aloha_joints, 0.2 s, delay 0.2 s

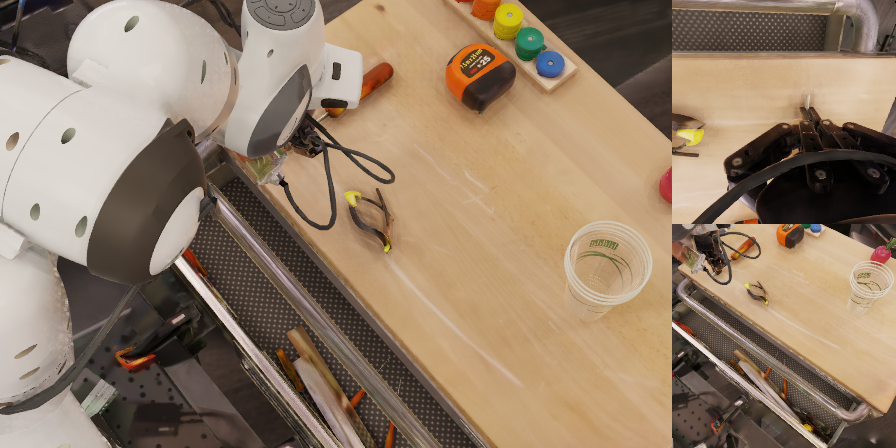R joints 1 11 23 -142 -2 158 23, 450 220 17, 5 9 -99, -3 100 9, 5. Camera 73 -373 1231, 26 34 -90, 80 -61 0
[0.011, 0.192, 0.407, -2.475, -0.039, 2.757, 0.399, 0.06]

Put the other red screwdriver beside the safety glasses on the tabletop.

[0.015, 0.183, 0.404, -2.482, -0.051, 2.758, 0.412, 0.27]
